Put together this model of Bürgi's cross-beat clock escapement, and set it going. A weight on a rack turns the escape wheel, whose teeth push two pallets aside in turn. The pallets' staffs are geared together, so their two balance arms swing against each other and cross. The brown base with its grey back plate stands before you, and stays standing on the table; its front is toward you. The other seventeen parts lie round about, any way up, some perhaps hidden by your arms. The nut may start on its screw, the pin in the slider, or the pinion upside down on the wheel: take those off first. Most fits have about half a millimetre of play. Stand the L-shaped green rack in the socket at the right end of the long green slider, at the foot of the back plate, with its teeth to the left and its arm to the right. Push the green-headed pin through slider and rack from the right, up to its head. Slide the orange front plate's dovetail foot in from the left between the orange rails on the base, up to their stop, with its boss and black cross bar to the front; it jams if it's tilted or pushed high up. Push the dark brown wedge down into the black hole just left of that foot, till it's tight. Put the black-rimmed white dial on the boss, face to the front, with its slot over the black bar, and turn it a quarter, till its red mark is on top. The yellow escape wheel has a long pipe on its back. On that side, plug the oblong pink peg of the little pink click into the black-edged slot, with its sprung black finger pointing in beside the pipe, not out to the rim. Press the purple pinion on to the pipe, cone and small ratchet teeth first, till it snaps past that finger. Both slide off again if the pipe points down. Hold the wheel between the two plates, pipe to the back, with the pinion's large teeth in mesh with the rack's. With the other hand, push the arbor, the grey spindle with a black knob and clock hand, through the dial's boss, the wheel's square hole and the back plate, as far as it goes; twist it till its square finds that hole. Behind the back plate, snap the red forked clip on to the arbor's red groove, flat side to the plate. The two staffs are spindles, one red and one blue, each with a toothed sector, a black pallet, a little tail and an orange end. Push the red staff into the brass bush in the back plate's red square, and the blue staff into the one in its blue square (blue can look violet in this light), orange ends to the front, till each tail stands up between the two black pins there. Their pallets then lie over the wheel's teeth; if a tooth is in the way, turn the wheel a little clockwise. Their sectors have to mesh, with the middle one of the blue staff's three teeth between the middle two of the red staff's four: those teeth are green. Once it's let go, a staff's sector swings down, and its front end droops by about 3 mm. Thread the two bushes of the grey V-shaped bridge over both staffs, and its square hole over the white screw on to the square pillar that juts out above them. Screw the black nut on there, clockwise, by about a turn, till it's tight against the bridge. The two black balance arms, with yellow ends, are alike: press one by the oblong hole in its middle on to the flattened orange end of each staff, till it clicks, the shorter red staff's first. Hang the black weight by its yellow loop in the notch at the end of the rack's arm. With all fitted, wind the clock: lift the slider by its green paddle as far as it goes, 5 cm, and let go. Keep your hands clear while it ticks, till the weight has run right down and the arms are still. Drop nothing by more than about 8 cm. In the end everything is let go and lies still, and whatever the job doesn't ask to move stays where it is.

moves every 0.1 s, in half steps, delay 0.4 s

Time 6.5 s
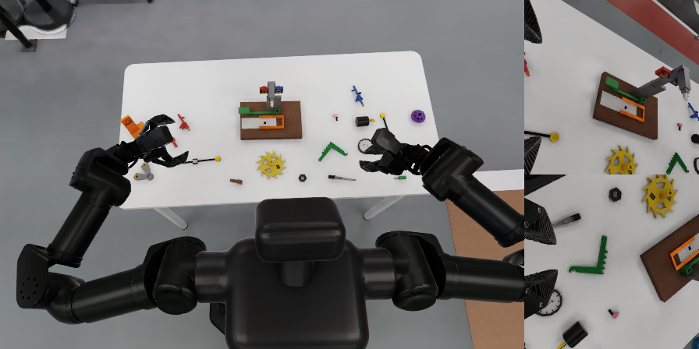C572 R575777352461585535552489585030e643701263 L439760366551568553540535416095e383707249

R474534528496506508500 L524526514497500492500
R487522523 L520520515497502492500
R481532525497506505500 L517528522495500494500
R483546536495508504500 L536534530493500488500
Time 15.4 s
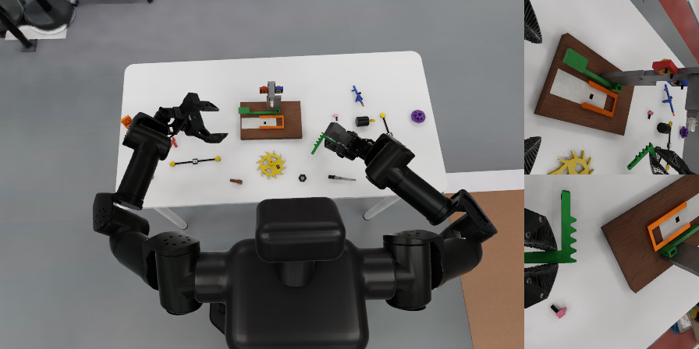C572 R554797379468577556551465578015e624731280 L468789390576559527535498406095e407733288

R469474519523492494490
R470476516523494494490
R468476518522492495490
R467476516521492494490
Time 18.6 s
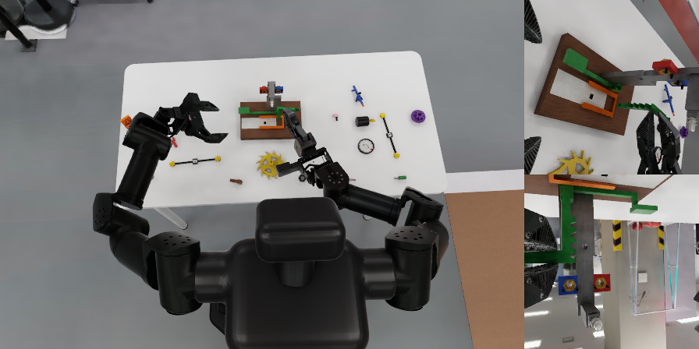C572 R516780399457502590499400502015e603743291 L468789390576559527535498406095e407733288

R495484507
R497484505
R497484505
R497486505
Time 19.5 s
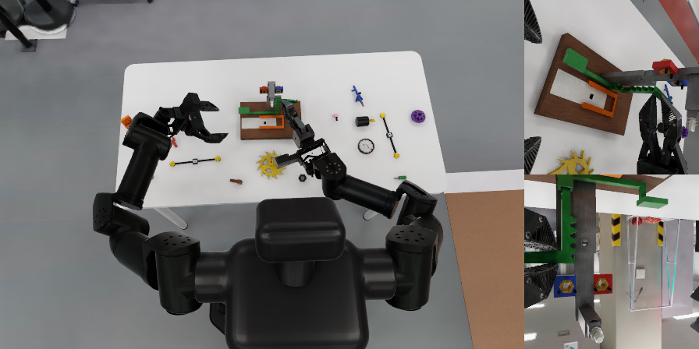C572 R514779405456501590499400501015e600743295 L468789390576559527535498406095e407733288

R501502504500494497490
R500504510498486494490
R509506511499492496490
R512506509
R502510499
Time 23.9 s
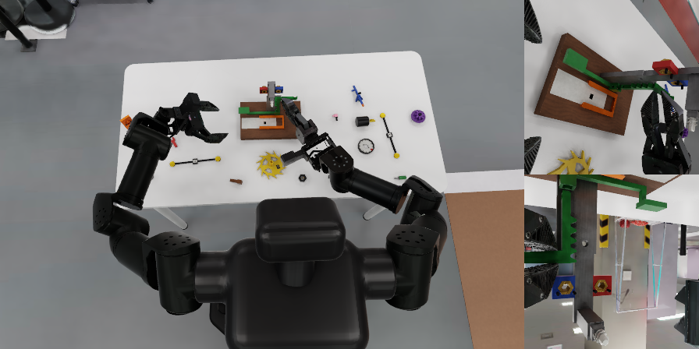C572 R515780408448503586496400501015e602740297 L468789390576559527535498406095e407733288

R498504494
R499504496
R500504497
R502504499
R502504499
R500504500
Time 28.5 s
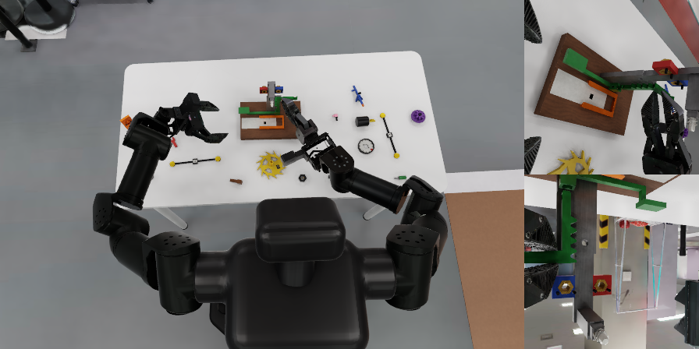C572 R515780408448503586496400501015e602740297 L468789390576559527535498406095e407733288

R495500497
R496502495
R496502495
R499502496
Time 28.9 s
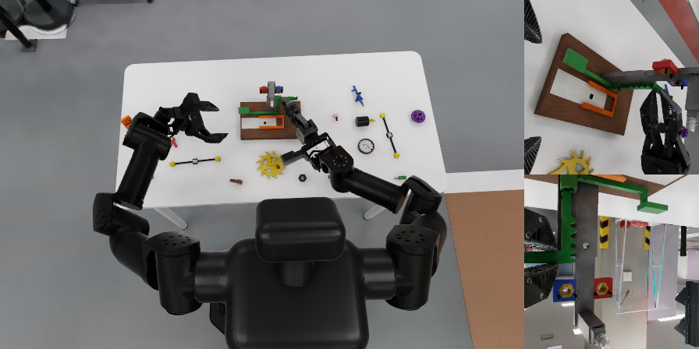C572 R515780408448503586496400501015e602740297 L468789390576559527535498406095e407733288

hold
R500502497
R500502500
hold
R500502500
R498500501
hold
R497500502
R496500501
hold
R497500500
hold
R499500498
R500502497
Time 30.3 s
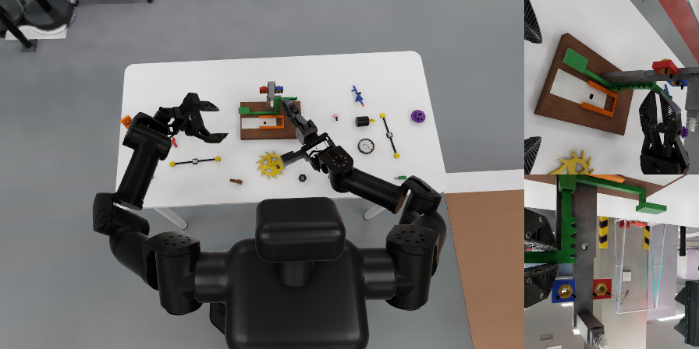C572 R514780408448503585497400501015e602740297 L468789390576559527535498406095e407733288

hold
R500500497
R500500497
R503502498
R503502500
hold
R501502502
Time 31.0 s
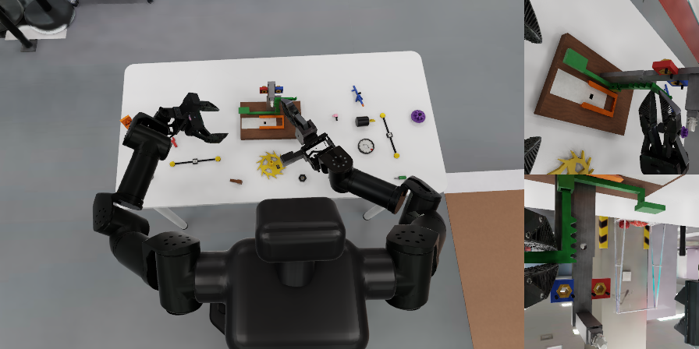C572 R514780407448503585497400501015e602740297 L468789390576559527535498406095e407733288

R501504502
hold
hold
hold
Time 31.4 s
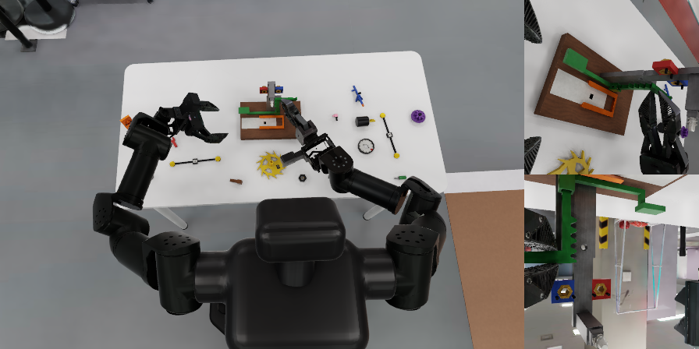C572 R515781407448503586497400501015e602740296 L468789390576559527535498406095e407733288

hold
R500492500
R499482498
R500484497
R502492499
hold
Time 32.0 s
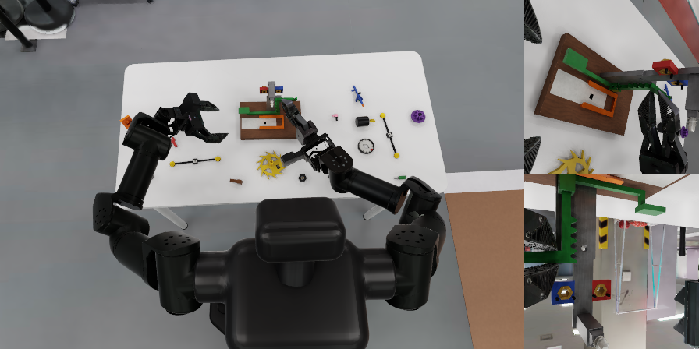C572 R514781407448503585497400502015e602740296 L468789390576559527535498406095e407733288

hold
hold
hold
hold
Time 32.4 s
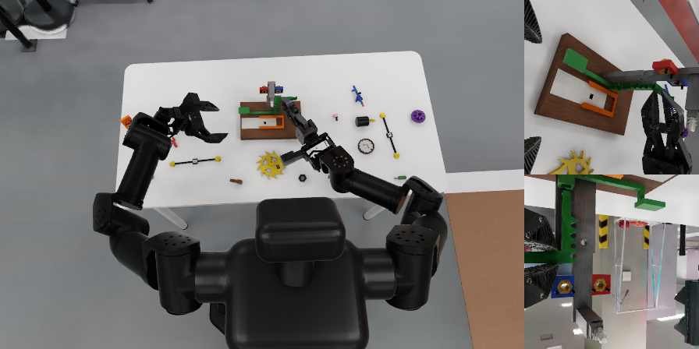C572 R514779407448503585497400501015e603740296 L468789390576559527535498406095e407733288

R500504500499498498490
R500508500
R500506500
R499508498
R497506500
R496506498
R496506498
R496506498
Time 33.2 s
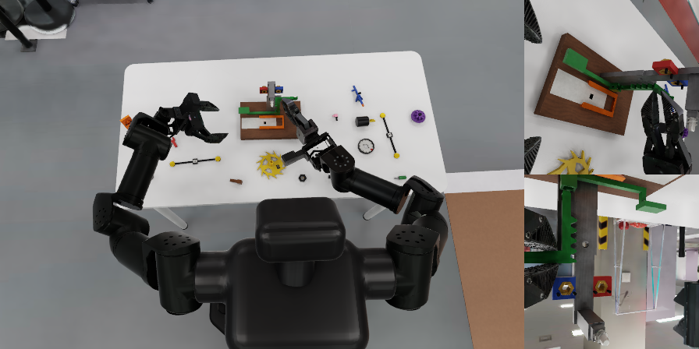C572 R515780407448504585496400502015e603740296 L468789390576559527535498406095e407733288

R496508498
R495508497
R495508497
R495510497
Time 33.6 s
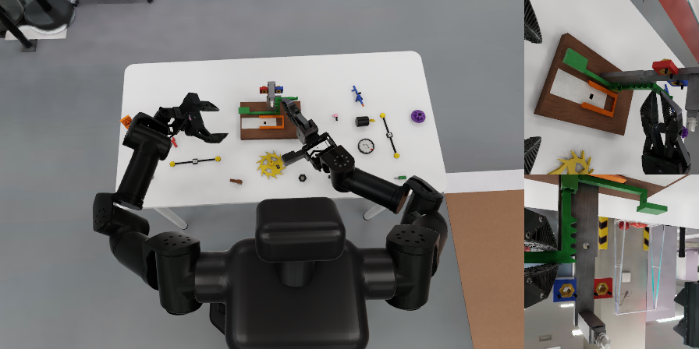C572 R515780408448504585496400502015e602740297 L468789390576559527535498406095e407733288

R496508495
R498508497
R498508497
R498508497
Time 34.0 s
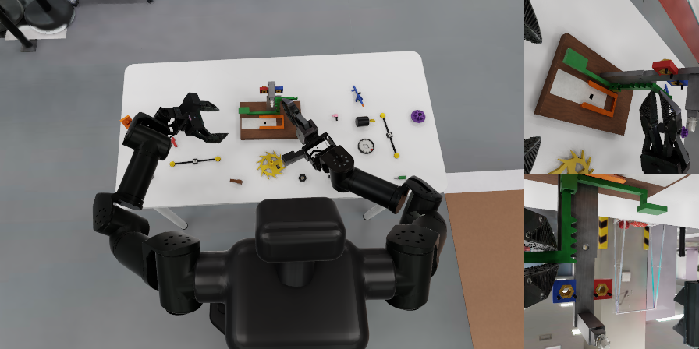C572 R515781408448503585496400501015e602740297 L468789390576559527535498406095e407733288

R498508497
R498508497
R498508497
R499508496
R499508496
R499508496
R499506496
R499506496
R499506496
R499506496
R499506496
R499500496
R499496496
R502488499
R501480502
R500484503
R500490503
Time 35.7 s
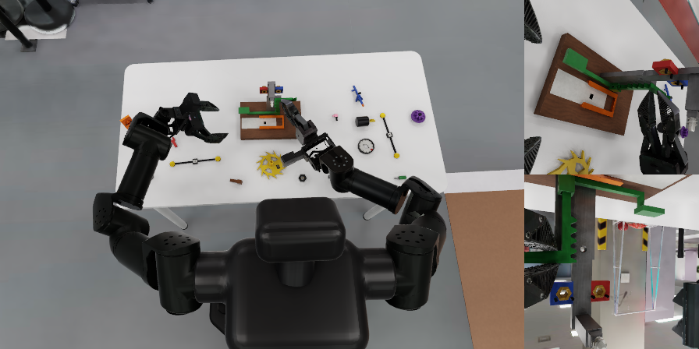C572 R514781407447504585496400502015e602740296 L468789390576559527535498406095e407733288

R501492504
R501494504
R501494504
R500492503
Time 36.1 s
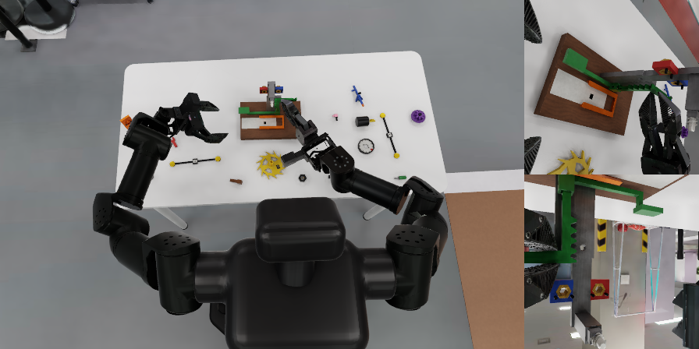C572 R514781407447505585496400503015e603740296 L468789390576559527535498406095e407733288

R500492503
R500492503
R500492503
R500492503
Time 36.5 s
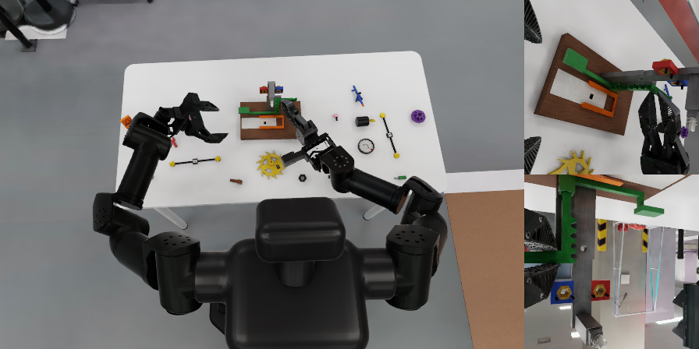C572 R514781407447505585496400503015e603740296 L468789390576559527535498406095e407733288

R501492502
R501494502
R501496502
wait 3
R503502500
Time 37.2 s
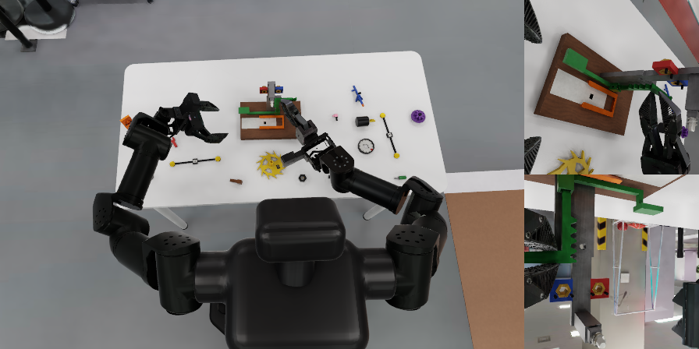C572 R514780407447504585496400502015e602740296 L468789390576559527535498406095e407733288

R503504500
R503506500
R500506500
R499504498
R497504500
R497506500
R498506497
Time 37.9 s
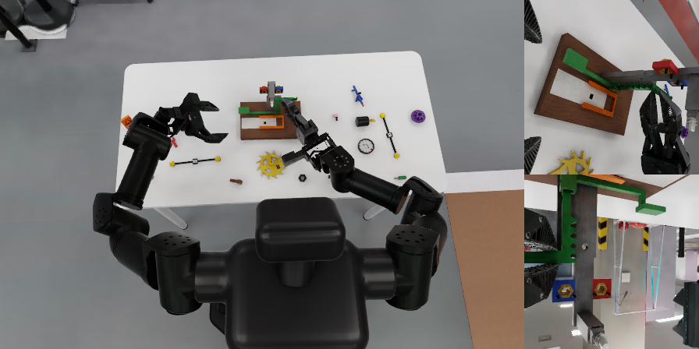C572 R515781407448504585496400502015e602740296 L468789390576559527535498406095e407733288

R499504498
R499504498
R499504498
hold
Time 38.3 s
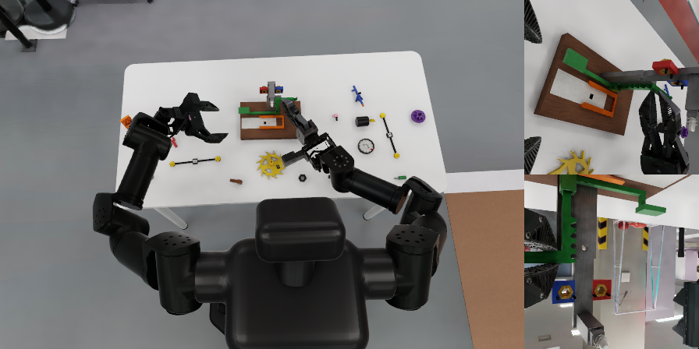C572 R515781407447503585496400501015e602740296 L468789390576559527535498406095e407733288

hold
hold
hold
hold
hold
R499500498
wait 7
R500506500
R500512500
R500516500
R500514500
R500514500
R500512500
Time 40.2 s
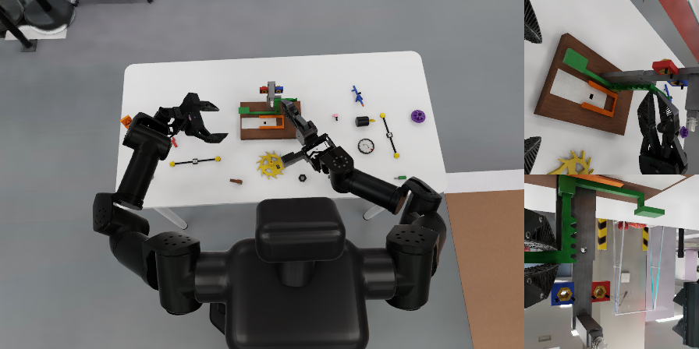C572 R514782407447503585496400502015e602741296 L468789390576559527535498406095e407733288

R500508500
hold
hold
hold
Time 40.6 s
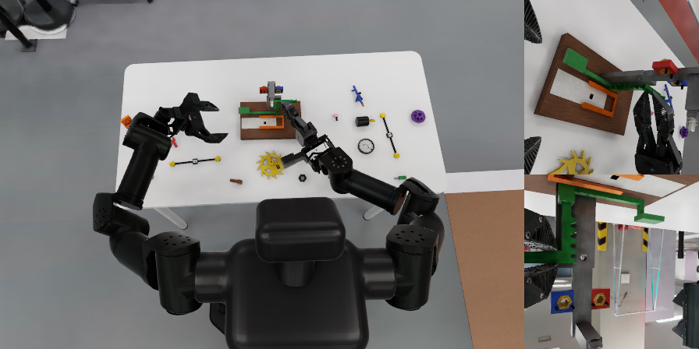C572 R514784407447504585496400502015e601741296 L468789390576559527535498406095e407733288

R500500500500500500514
R500498500500500500509
R500498500500500500506
hold
hold
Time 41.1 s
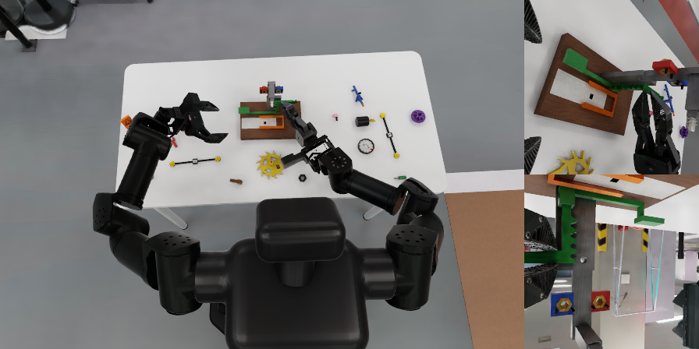C572 R514785407447504585496400502016e600741296 L468789390576559527535498406095e407733288

hold
hold
hold
hold
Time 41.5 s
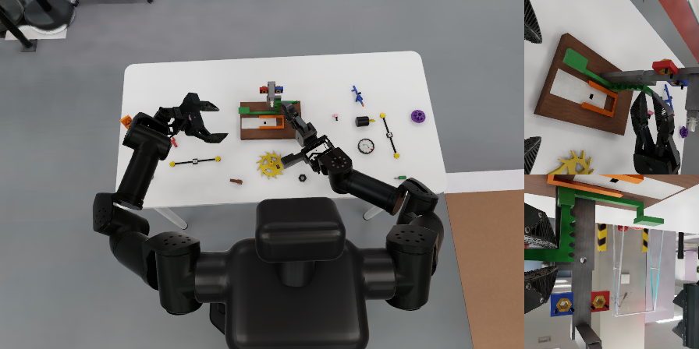C572 R514785407447504585496400502022e602741295 L468789390576559527535498406095e407733288

R515498480
R526498459
R537504450
R542506449497500500500
R563516461488502497500
R580524473478502495500
R598528479472504494500
R606528480471504495500
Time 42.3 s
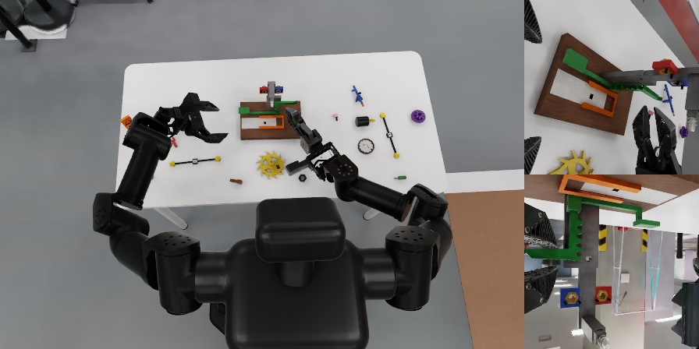C572 R520785398447504585496400502022e609739290 L468789390576559527535498406095e407733288

R610528477469504494500
R611528476468504492500
R607524471468504492500
R609520470468506492500
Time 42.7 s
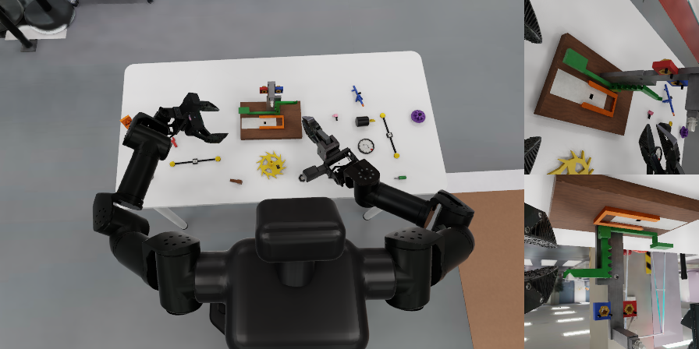C572 R538791392449522583493403522022e621732284 L468789390576559527535498406095e407733288

R606516467467506493500
R606516467467504493500
R605512466468504492500
R605510466467506490500
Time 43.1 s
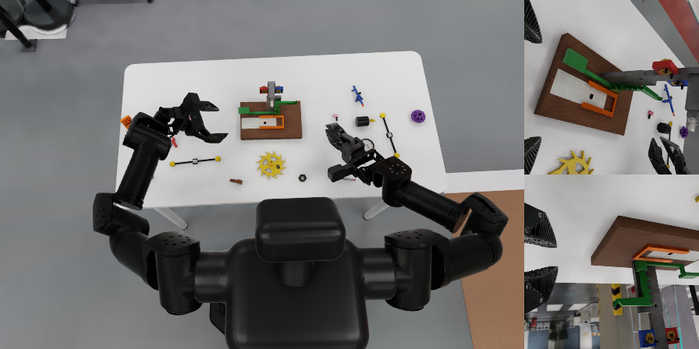C572 R560797386454545576489412546022e632720278 L468789390576559527535498406095e407733288

R600506465465504492500
R597502465467504493500
R596498463468506492500
R592496461468506492500
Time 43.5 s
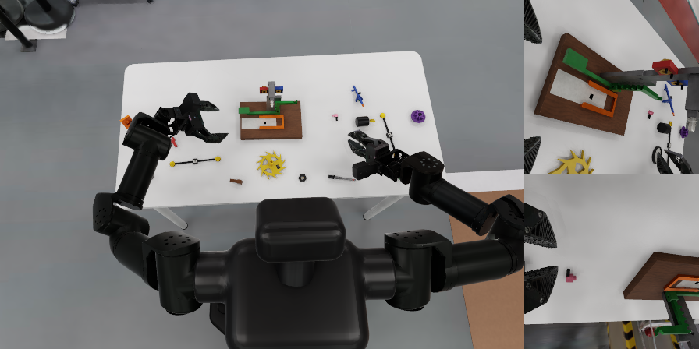C572 R580801377458566562487428568022e639708274 L468789390576559527535498406095e407733288

R585492459468506492500
R583490457468506492500
R577486455467506493500
R577484455467506493500
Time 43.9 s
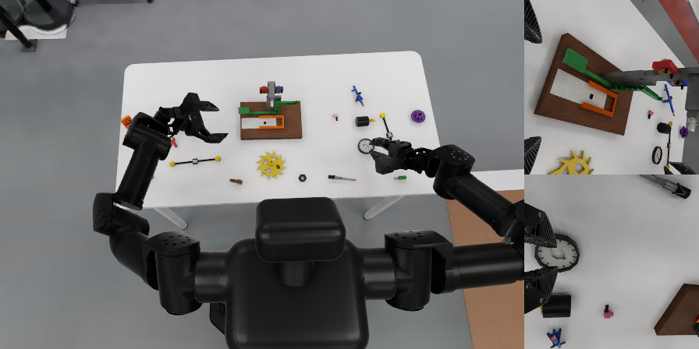C572 R598802368463582543486449585022e642700271 L468789390576559527535498406095e407733288

R566482458469504494500
R562482459472504494500
R545484467479504496500
R535486477485504497500
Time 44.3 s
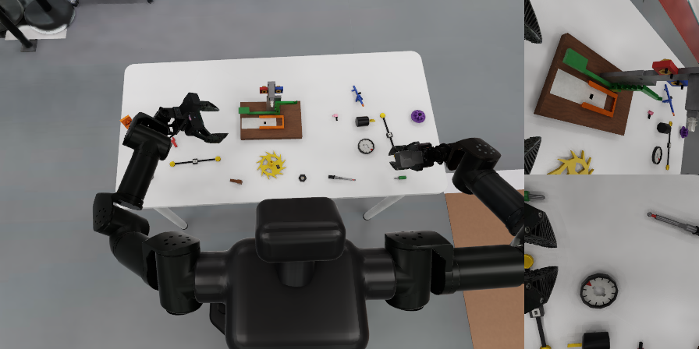C572 R614801356469593521487474596022e643695270 L468789390576559527535498406095e407733288

R532486472483504498500
R535484470482504496500
R522490485490502497500
R506496501
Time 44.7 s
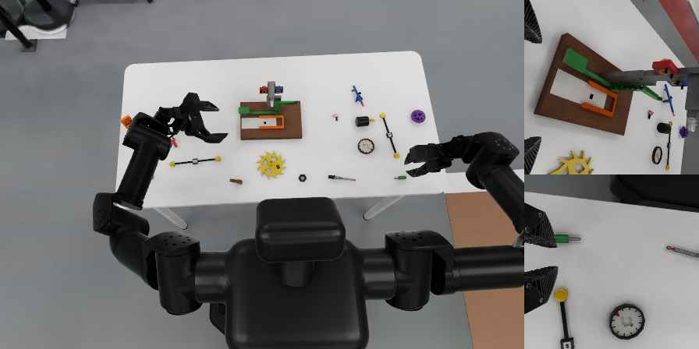C572 R624798348473596504488492599022e643693270 L468789390576559527535498406095e407733288

hold
hold
R492522503
R485540504
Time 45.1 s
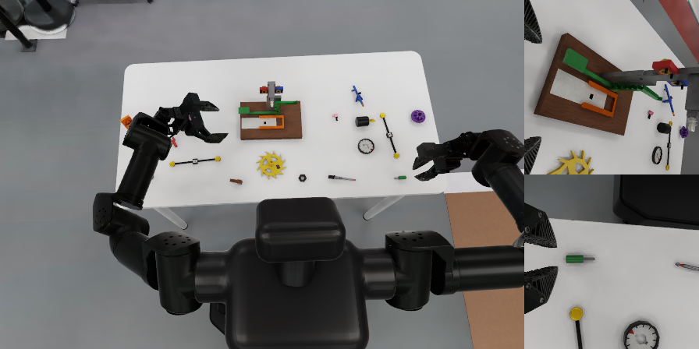C572 R628796344475597497490500599022e643694270 L468789390576559527535498406095e407733288

R483542501
R486536498
R490530500
R492528499
R493524498
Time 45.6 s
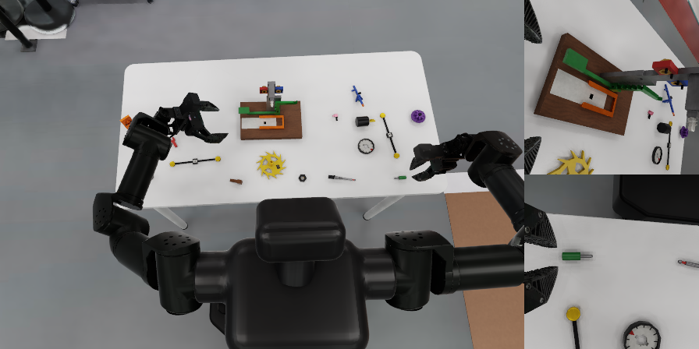C572 R626802345475597497490500599022e642696271 L468789390576559527535498406095e407733288

R493520498
R496514498
R496514498
R496516498
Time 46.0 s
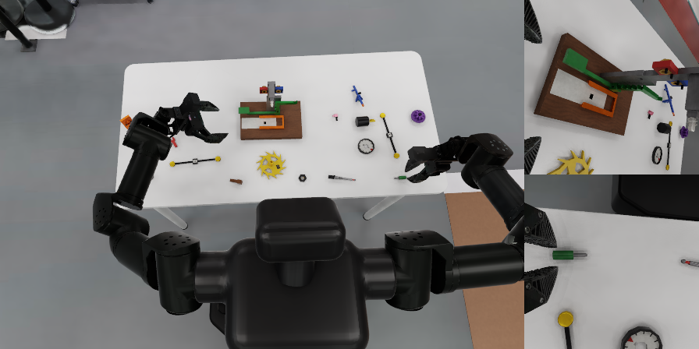C572 R625807345475597498490500599022e641699273 L468789390576559527535498406095e407733288

R496518498
R497512500
R499506498
R499504498
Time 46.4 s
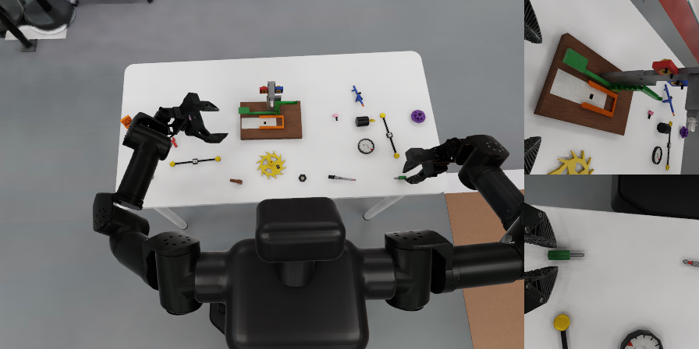C572 R624809345475597497490500599022e641701273 L468789390576559527535498406095e407733288

hold
hold
R499502498498498501478
R499502498498498501478
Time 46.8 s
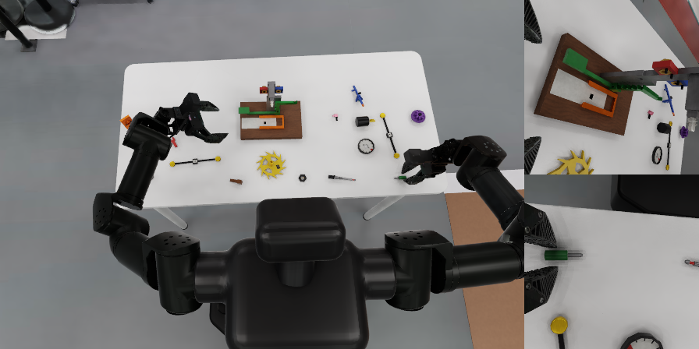C572 R624810345475597497490500599022e641702273 L468789390576559527535498406095e407733288

R498500501500500500486
R498500501500500500490
R500500500500500500490
R500500500500500500490
hold
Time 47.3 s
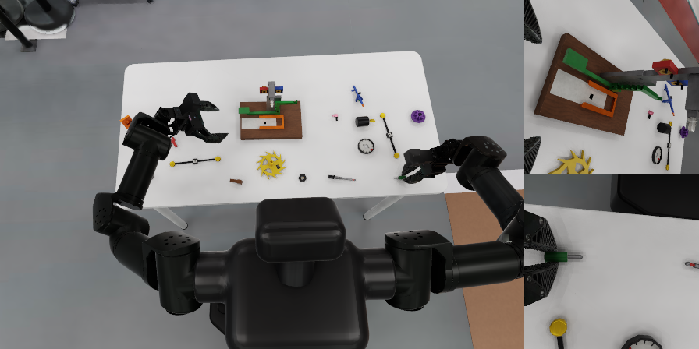C572 R624811344474597497490501599011e641702274 L468789390576559527535498406095e407733288

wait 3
R500478500
R500458500
R478446517506500501490
R453448534511502501490
R437466542514500502490
R434484542514500502490
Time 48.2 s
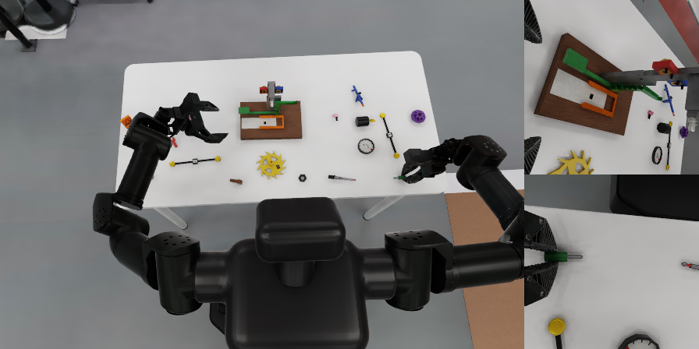C572 R623807344474597496489501599011e641701273 L468789390576559527535498406095e407733288

R437494537512500503490
R442496530511500501490
R448496531511500501490
R442494533510500503490
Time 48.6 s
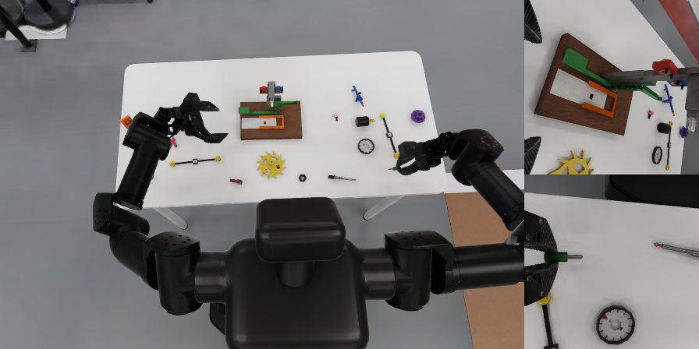C572 R613800352474596505491492599011e642698272 L468789390576559527535498406095e407733288

R442496533511500501490
R436494535512500503490
R442494530511500504490
R448494531510500503490
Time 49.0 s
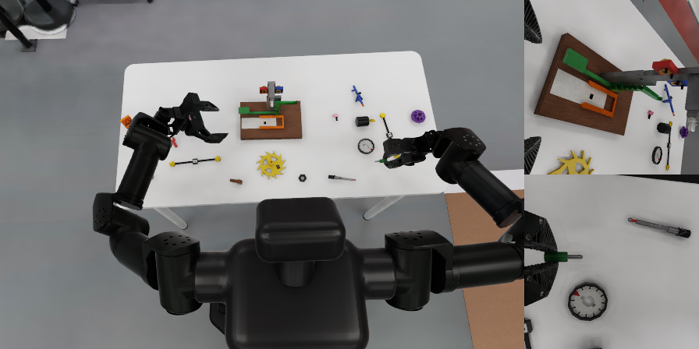C572 R602800358474596513492485599011e641701274 L468789390576559527535498406095e407733288

R445496533511500501490
R434494539514500502490
R439494533512500503490
R445494528510500503490
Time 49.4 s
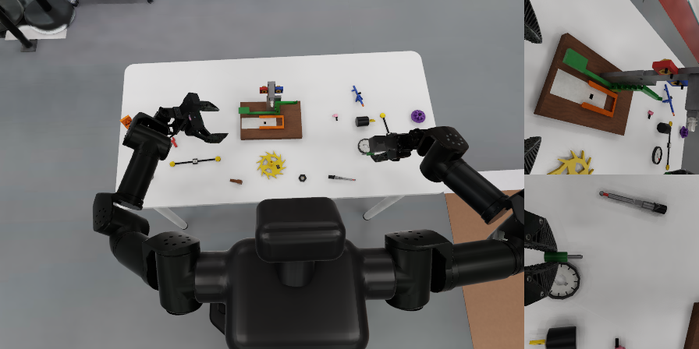C572 R592800365473594520493477597011e638706277 L468789390576559527535498406095e407733288

R447496529510500503490
R436496535511500504490
R438496531511500504490
R441496529510500503490
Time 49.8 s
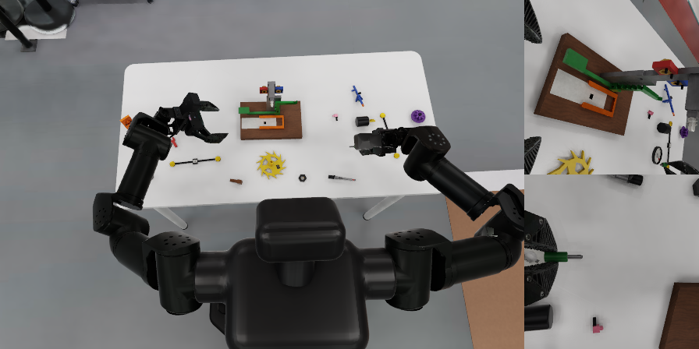C572 R581799372473592529493469595011e635712280 L468789390576559527535498406095e407733288

R444496529511500501490
R441496531512500503490
R439496530510500503490
R439496533510500503490
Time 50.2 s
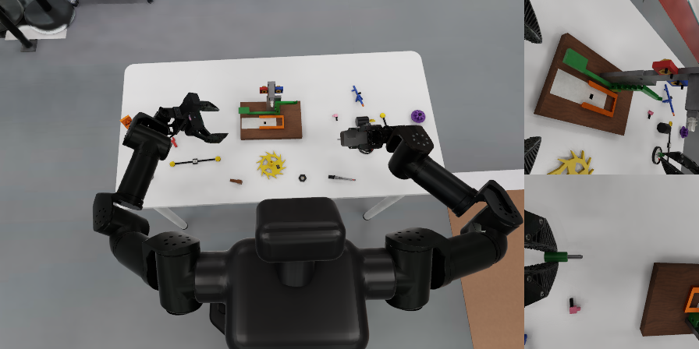C572 R570798379472589536494461592012e631719284 L468789390576559527535498406095e407733288

R444496532510502503490
R450498527510502503490
R444498532511500501490
R439498535511500501490
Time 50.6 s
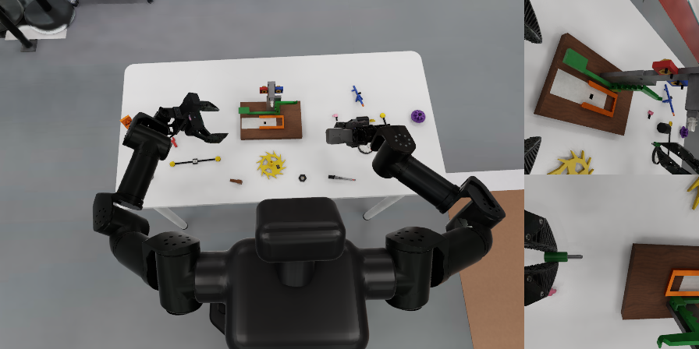C572 R559798385471585543495453588012e625724289 L468789390576559527535498406095e407733288

R441496531510500503490
R450496527510500503490
R439496535512502503490
R422498546514502502490
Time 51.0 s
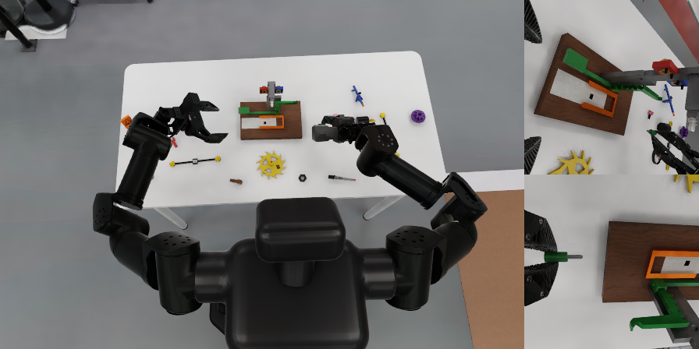C572 R548797392471581551496446584012e618730293 L468789390576559527535498406095e407733288

R419510543511500501490
R431522539507500502490
R451532531
R460534527
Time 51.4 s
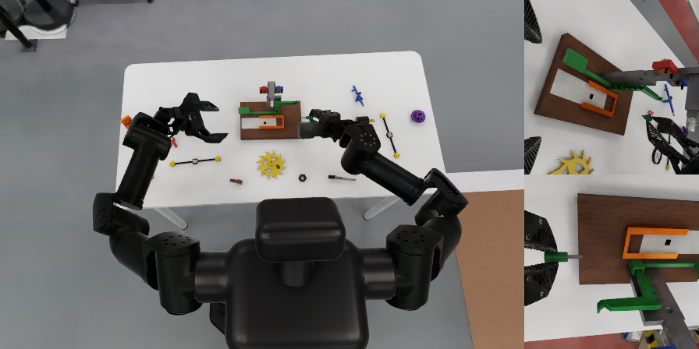C572 R536797400471576558498439579012e608734298 L468789390576559527535498406095e407733288

R478520515
R491504505
hold
hold
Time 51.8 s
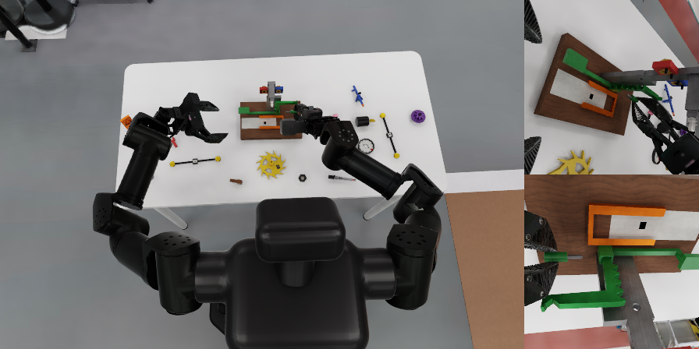C572 R526802407471574561498436577011e598738303 L468789390576559527535498406095e407733288

hold
hold
R492502499
R485504497
